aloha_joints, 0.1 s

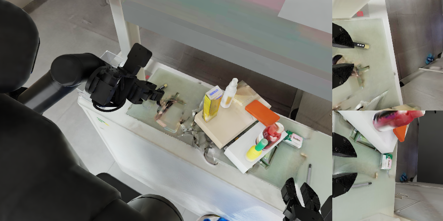R joints 59 -39 -38 -117 -47 14 14, 322 -496 62, 83 8 -56, 10 -99 0, 28. L joints -10 14 -32 -124 69 64 66, 407 0 60, 64 -20 -74, -25 -97 4, 28. Camera 35 -246 706, 43 24 -87, 49 -87 0
[-0.166, 0.251, -0.557, -2.163, 1.212, 1.124, 1.154, 0.26, 1.023, -0.679, -0.665, -2.049, -0.817, 0.248, 0.247, 0.27]

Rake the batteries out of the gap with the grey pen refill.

[-0.249, 0.221, -0.587, -2.057, 1.179, 1.127, 1.156, 0.25, 0.984, -0.730, -0.675, -1.987, -0.844, 0.291, 0.250, 0.26]
